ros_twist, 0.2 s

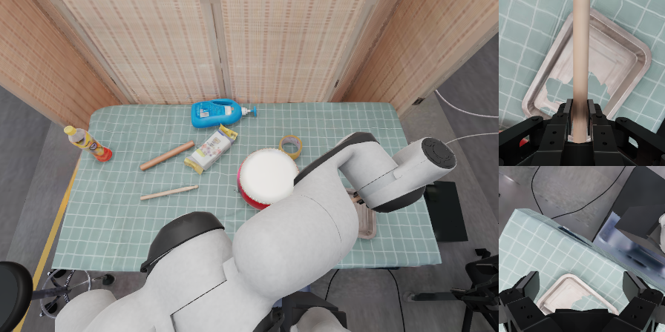R 189 -510 308, -1 5 -100, -59 80 4, 85. L 408 -356 168, 0 1 -100, -91 -42 0, 15. Camera 197 -22 876, 39 4 -92, 7 -100 -1

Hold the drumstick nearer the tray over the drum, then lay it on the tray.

right_twist: {linear: {x: 0.000, y: 0.000, z: 0.000}, angular: {x: 0.00, y: 0.00, z: 0.00}}
right_gripper: {position: 0.085}
left_twist: {linear: {x: -0.004, y: -0.007, z: -0.136}, angular: {x: 0.00, y: 0.00, z: 0.00}}
left_gripper: {position: 0.000}
